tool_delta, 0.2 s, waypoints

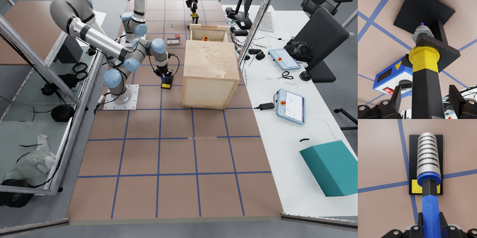R -97 849 821, 2 99 15, 99 0 -14, 23. L 170 803 1708, 41 82 -40, 70 0 72, 65. Camera 996, 1 88 48, 100 -2 0

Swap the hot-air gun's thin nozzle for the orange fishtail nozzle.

R500500500500500500523 L500500500500500500501
